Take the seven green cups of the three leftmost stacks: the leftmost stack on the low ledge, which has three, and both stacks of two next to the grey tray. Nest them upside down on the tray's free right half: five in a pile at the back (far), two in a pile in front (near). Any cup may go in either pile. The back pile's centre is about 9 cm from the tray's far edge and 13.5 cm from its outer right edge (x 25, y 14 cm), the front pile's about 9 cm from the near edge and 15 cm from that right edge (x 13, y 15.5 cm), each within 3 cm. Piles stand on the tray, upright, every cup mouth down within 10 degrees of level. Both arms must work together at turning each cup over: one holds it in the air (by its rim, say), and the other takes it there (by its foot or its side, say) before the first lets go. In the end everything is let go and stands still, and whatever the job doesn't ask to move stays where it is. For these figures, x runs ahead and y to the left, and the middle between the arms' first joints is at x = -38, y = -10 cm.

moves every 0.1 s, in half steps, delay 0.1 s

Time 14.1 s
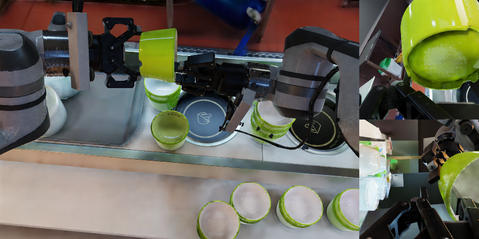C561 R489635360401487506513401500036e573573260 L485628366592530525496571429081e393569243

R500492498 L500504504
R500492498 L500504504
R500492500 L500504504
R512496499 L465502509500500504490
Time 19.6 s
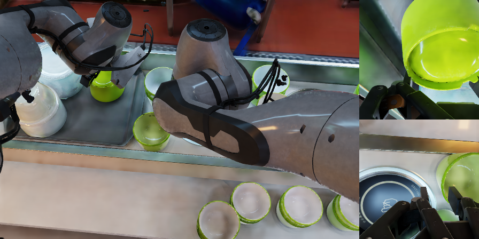C561 R495682351486599500401486504036e564573256 L430696403462590521452500412080e415582291

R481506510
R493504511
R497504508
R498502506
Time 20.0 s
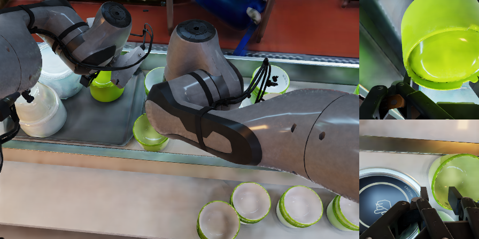C561 R493682351486599500401486504036e563574258 L430696403462590521453500412080e415582291

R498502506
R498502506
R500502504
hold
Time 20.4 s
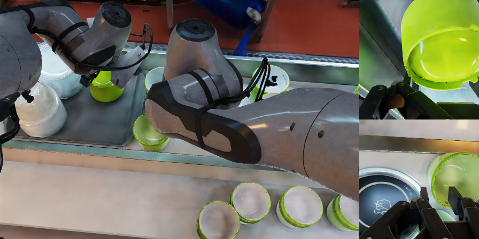C561 R492682352486599500401486505036e563574258 L430696403462590521453500412080e415582291

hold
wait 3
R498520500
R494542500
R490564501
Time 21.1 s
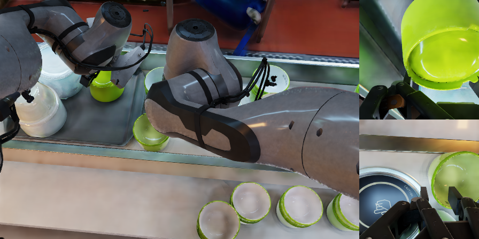C561 R492683352486599499401486505036e562575260 L430696403462590521453500412080e415582291

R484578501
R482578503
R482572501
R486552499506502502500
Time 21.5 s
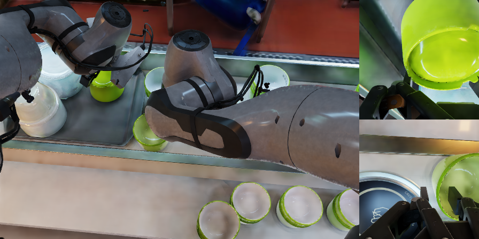C561 R491694352487599498401487505036e561577265 L430696403462590521453500412080e415582291

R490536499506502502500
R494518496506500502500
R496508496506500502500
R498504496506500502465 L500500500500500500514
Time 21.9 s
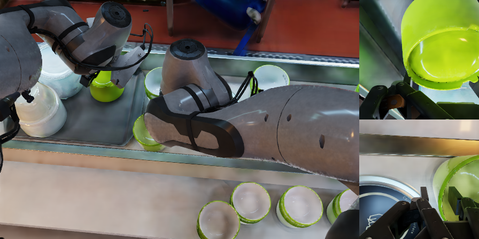C561 R490698352487599498401488506036e560579268 L430696403462590521453500412080e415582291

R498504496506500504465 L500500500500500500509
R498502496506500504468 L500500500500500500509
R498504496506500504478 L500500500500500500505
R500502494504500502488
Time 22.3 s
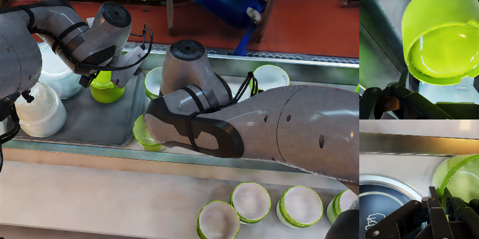C561 R490698353486599499401487505006e560578268 L430696403462590521453500412089e415582291

R501502492502500500495
R505502492502500500495
R505502492500500500495
R505502492
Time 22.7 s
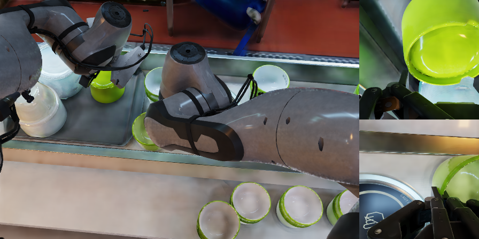C561 R490698353486599501401486505005e560578267 L430696403462590521453500412089e415582291

R504502494
R502502496
R502502496
R502476498 L498468500
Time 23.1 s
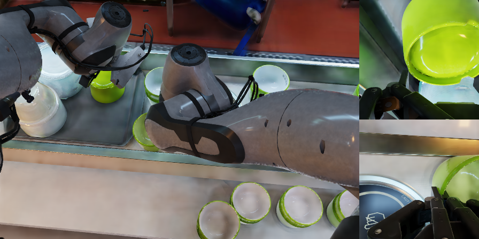C561 R490698352486599501401486505005e560577265 L430695403461590521453500412089e415582290

R502448498 L498436502
R500412498498500502495 L496396500
R498378500498500506495 L498370498
R492362505500500526495 L516368479502504476500
R491360513502498546495 L533376461502508456500
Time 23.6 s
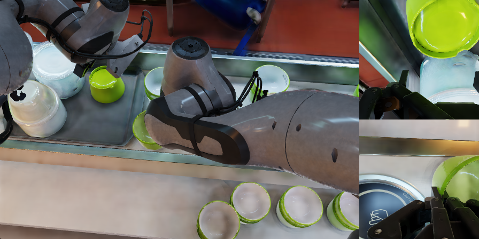C561 R490688351483599501402483507005e562575261 L429680405462590522452501412089e413578284

R497372516503496562495 L546394442505510435500
R505390516505496568495 L548408428508514425500
R505398516508496572495 L550416420512514419500
R501400514510496573495 L551418416514514419500
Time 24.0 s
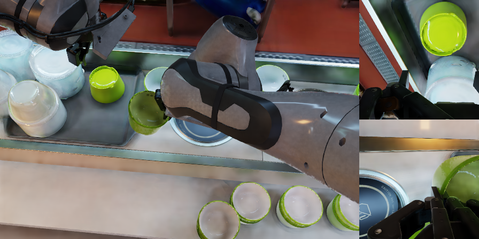C561 R489672354451587501413451508005e566572253 L438663399498597524451519415089e408572271

R497398514512496573495 L551416416516514418500
R495392512512494573495 L550414418516512418500
R493388513512494575495 L546414420516512418500
R491386513512494575495 L548412422516510418500
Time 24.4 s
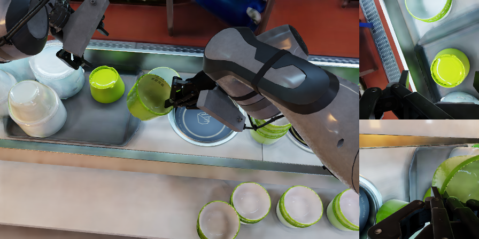C561 R489661355423563504437423508005e569570249 L448649388541587527459544420089e404569256

R491384515512496577495 L550414420514512419500
R493384517512496577495 L554412417512512419500
R493386519512496577495 L556416419512512419500
R496390522512498577495 L556420421512512419500
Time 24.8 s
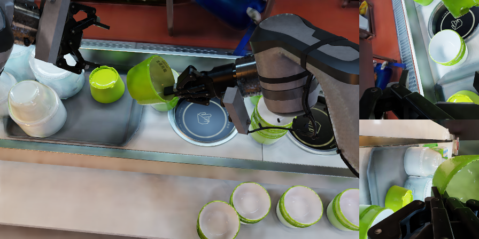C561 R489647356405530506470405506005e571570249 L457635378575561527476563426089e399568246

R496406526512498571495 L571444432509508431500
R496422526511498565495 L584468443506506445500
R496444526510498553495 L581492459503502466500
R496460524511498541495 L570506474501500482500
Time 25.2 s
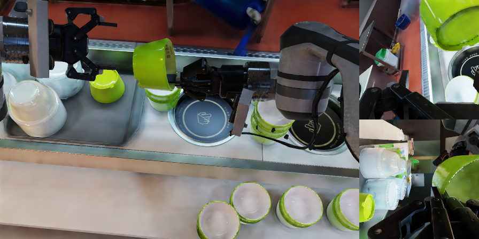C561 R489637357400499506502400504005e572571254 L469627370591533524493571430089e396569241

R498470522510498527495 L539510487499498492500
R500472520510498519495 L514512499500494496500
R500468520509500513495 L498514506500492498500
R500466520509500511495 L493516509500492500500
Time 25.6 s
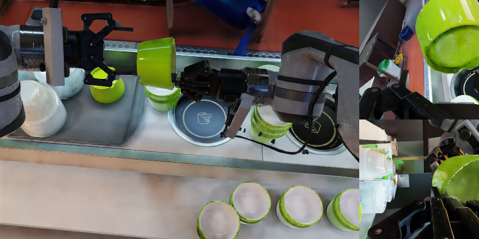C561 R489638357401491506510400503005e573573258 L475627367593530522494571430089e395569242

R499466518507498509495 L493516507498492500500
R499468516507498509495 L493516507498492500500
R499472518507498507495 L494514504498494500500
R497482516504500506495 L498508502
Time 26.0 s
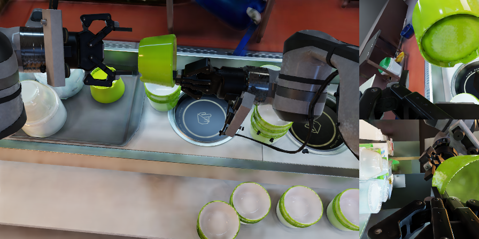C561 R489634358401487506513401501005e573573258 L474628368592530524495571429089e395569242

R495492510
R494500504
R496504500
hold
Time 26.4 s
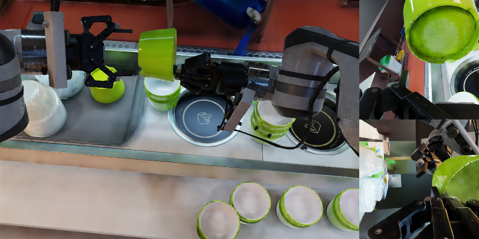C561 R488633360401486506514401499005e573573260 L474629368592530525496570429089e395569242

hold
hold
hold
hold
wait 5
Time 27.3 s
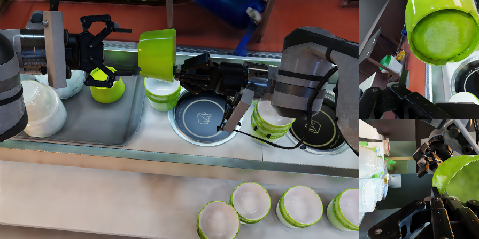C561 R488634360401486506514401500005e573573260 L474628368592530525496571429089e395569242

L510506501
L522510504
L539516509
L551522514
L553518510
L548508504
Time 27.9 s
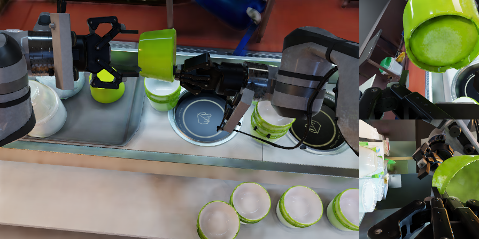C561 R488634360401486506514401499005e573573260 L480630367592529524496571429089e396569242

L536494501
L526486498
L516486501
L512490501
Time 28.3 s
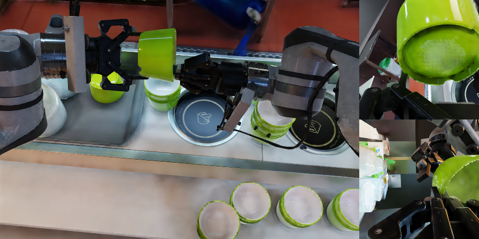C561 R488633360401486506514401499005e573573260 L483629367592530525496571430089e396569243

L510492501
R502504500 L510492501
R502504500 L510494501
L510494501
L508494501498500498460
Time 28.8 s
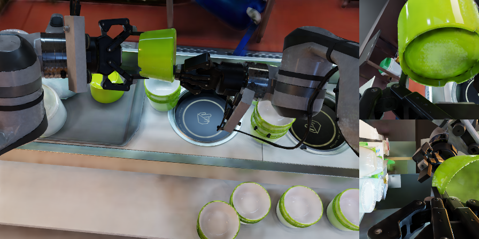C561 R489633359401486506514401499005e573573260 L484629366592530525495571430089e396569243

L504496504498500500460
L502498504498500500460
L502502502498500500460
L502502502498500500460
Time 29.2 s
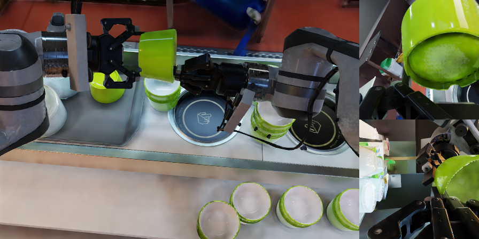C561 R489633359401486506514401499005e573573260 L485628367592530525496571430083e396569243

L502502502498500500460
L502502500
L500502500
hold
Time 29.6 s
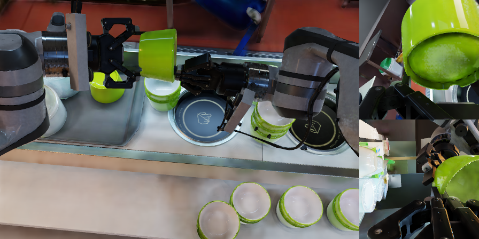C561 R489633359401486506514401500005e573573259 L485628367592530525496571430083e396569243

hold
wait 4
R498500500500500498530
R498502500500500498530
R498502500500500498528
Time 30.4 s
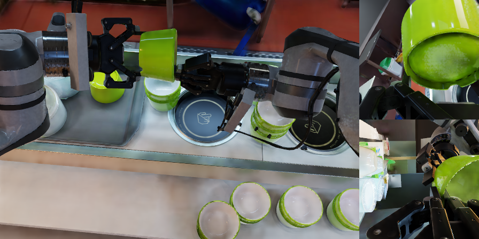C561 R489633359401486506514401500017e573573259 L485628367592530525496570429083e397569243

R498502500500500498518 L496500502
R498504500500500498509 L494496502
R498504500 L494494502
L494494502
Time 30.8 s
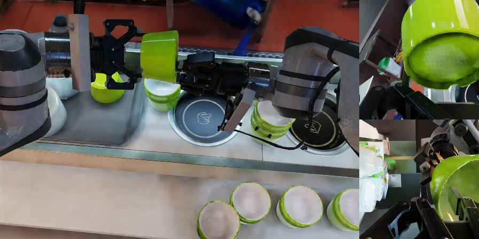C561 R489633360401486506514401500036e573573259 L485629367592530525496570429083e397569243

L496494500
L498494500
L498496498
hold
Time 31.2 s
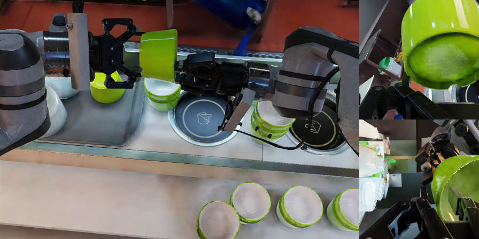C561 R489633360401486506514401500036e573573259 L485628367592530525496570429083e397569243

hold
R514502499 L462500503500500506490
R530504498 L427500510501498510490
R562516501499498492500 L392512529497494532490
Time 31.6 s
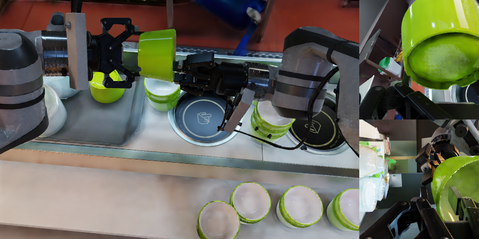C561 R489634360401487506513401500036e573573259 L481629368591532525494571430083e397569243

R591524503499498486500 L377520542492490551490
R578538516497498464500 L394536557490484573490
R550546528498498446500 L415546571489480585490
R519552537497498432500 L434556578491478589490
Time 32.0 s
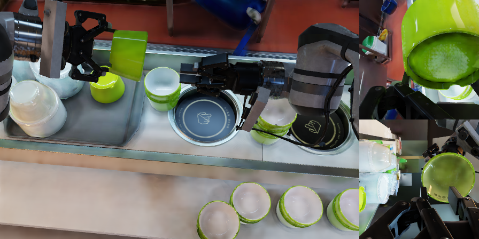C561 R500641362400503506497400501036e574573258 L462634374575561527475563427083e397569242

R497552542496498426500 L441564585491478587490
R489556543496498422500 L439570591491478583490
R488562545496498422500 L433572594492478581490
R490568547496498422500 L431570596492480581490
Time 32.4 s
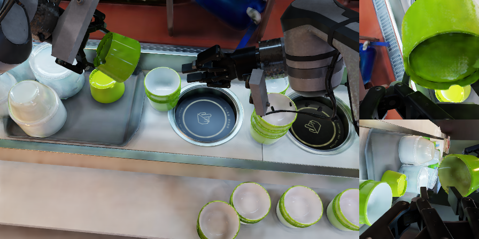C561 R500649368410543506457410502036e573572256 L450644382536589528456542421083e403569249

R492572549494500424500 L433566596494480581490
R492578553492500424500 L437564591492482579490
R491586557492500424500 L439562591492482579490
R491592561490498423500 L445562587492482573490
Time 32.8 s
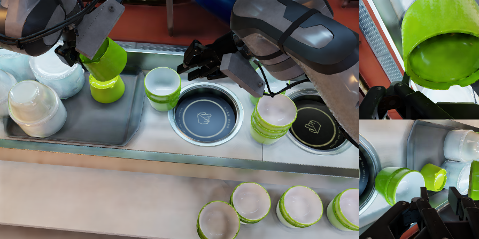C561 R500656374436576506424435503036e569574259 L436654393491596526450518415083e407570263

R491594563490498423500 L453564584493484569490
R493590561488500429500 L477582568496488548490
R497588558489500435500 L500602550498494528490
R506578544486500447500 L522596528501498508490
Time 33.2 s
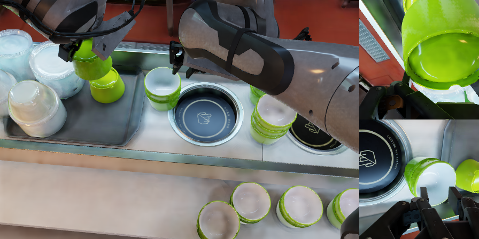C561 R497665381468595506405468504036e563578268 L426666401461590521453500412082e410575278

R513566533487500457500 L531582512502500496490
R516550521486500473500 L535546509504502494490
R519538511487500483500 L531520506506504494490
R520530500487498489500 L526508504506504496490
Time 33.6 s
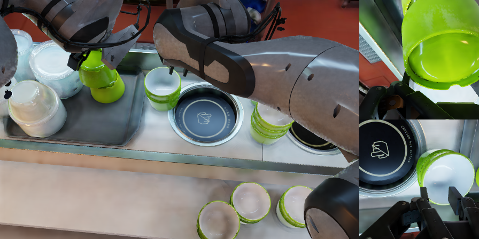C561 R496670386482598506402482506036e559583275 L427675402460590519454498411082e411578284

R522528494487498491500 L524504502506504496490
R519528490487498491500 L524504500504504496490
R519530488487498491500 L524504500504504496490
R515528493489498493500 L520506498
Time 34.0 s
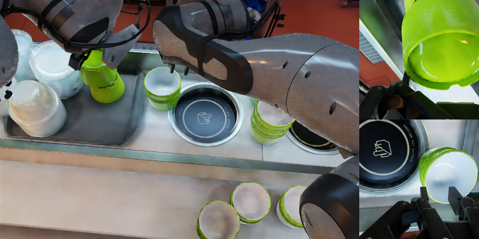C561 R498670386484599503401484506036e558584277 L428675403461590520453500412082e412578284

R508522495494498496500 L516506495
R504512498 L509504493
L504502496
R500496498
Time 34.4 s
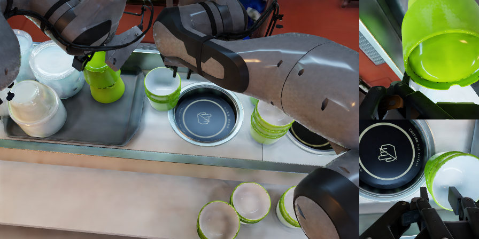C561 R499674386486599500401486506036e557586278 L431676403462590521452501412082e412578284

R502494498 L498496498
R502496498 L498496498
R502498496 L498496498
R502498496
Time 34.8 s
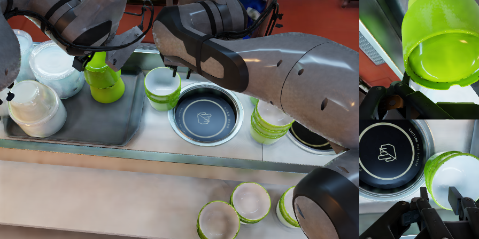C561 R499673386486599501401486506036e557586279 L431676403463590522452501412082e412578284

R502498496
R502498496
R502498496
R502498496
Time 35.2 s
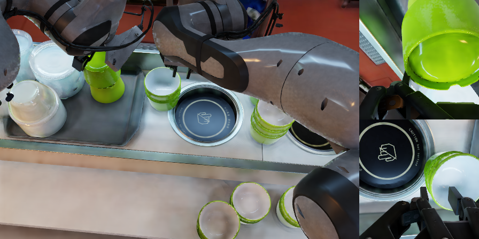C561 R499673386486599501401486506036e557586279 L431676403462590522452501412082e412577284

R500518502 L500514500
R498540506 L500528500
R495562508 L500540500
R491580513 L500550504
R487584513 L501552508
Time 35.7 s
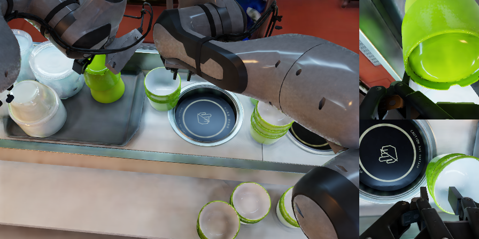C561 R499678386487599499401487505036e557587280 L430679401463590521453501412082e412578284

R485580513 L501552512
R487560511 L501542514
R489542511 L501532514
R493524511 L501520514
